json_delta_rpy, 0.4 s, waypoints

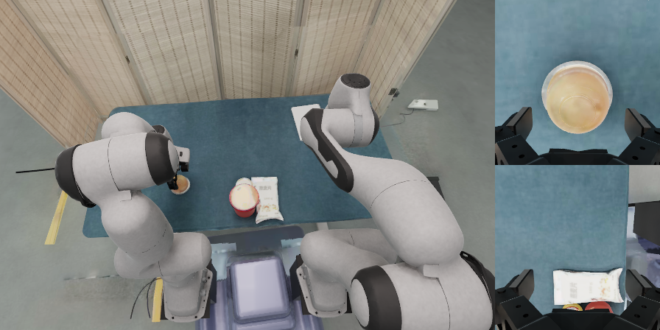R 332 -243 324, 1 1 -100, -100 0 -1, 85. L 387 322 68, -1 0 -100, -100 -3 1, 85. Camera -181 20 1123, 51 0 -86, -3 -100 -1

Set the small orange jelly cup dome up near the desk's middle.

{"left": {"position": {"x": 2.6, "y": -0.7, "z": -45.8}, "rotation": {"roll": -0.4, "pitch": -0.1, "yaw": 0.0}}}
